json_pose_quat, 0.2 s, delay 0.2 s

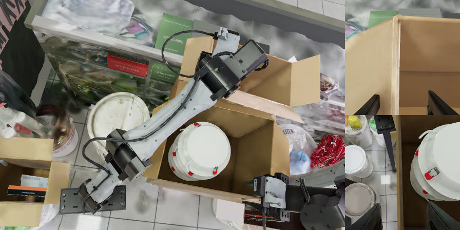R -11 -99 287, 15 62 -77, 98 -21 2, 45. L 352 -35 305, 70 -15 -70, -22 -98 -1, 43. Camera -5 206 892, 31 -19 -93, -6 -98 18
{"right": {"position": [-0.011, -0.099, 0.287], "rotation": [0.207, -0.730, -0.591, -0.272], "gripper": 0.045}, "left": {"position": [0.352, -0.035, 0.305], "rotation": [0.037, 0.917, -0.103, 0.384], "gripper": 0.043}}

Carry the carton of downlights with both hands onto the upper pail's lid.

{"right": {"gripper": 0.044}, "left": {"position": [0.288, 0.002, 0.340], "rotation": [0.025, 0.920, -0.121, 0.372]}}
